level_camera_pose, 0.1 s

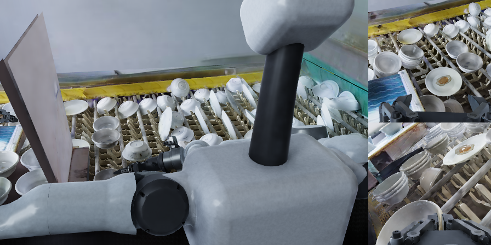R -235 740 1021, -93 34 14, 30 50 81, 8. L -534 489 945, 19 60 78, 97 1 -24, 89. Camera 783, 0 47 88, 100 0 0
R441685505407534514530550581008 L366622486519560578597501476089

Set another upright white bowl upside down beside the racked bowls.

R442684506407533514530550581000
